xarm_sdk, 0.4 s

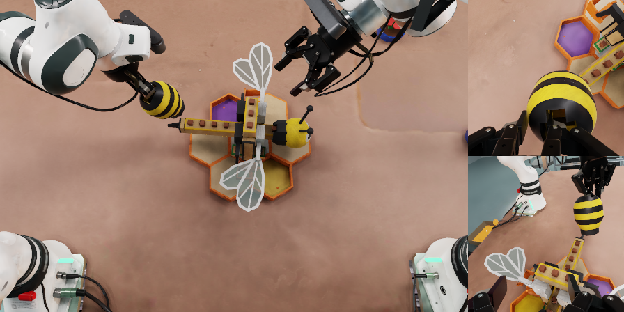R 358 -84 328, -39 72 -58, 92 36 -17, 76. L 388 246 240, 8 -17 -98, -69 -72 7, 27. Camera -89 19 1042, 36 1 -93, 0 -100 -2
right.set_servo_cartesian([358.1, -84.4, 327.6, -163.4, -53.0, 97.8])
right.set_gripper_position(737)
left.set_servo_cartesian([388.5, 245.8, 240.3, 175.7, -10.0, -43.0])
left.set_gripper_position(265)

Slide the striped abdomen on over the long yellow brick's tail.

right.set_servo_cartesian([360.4, -82.6, 328.2, -162.8, -54.0, 98.4])
right.set_gripper_position(742)
left.set_servo_cartesian([369.3, 199.8, 273.9, 176.3, -16.9, -49.8])
left.set_gripper_position(2)
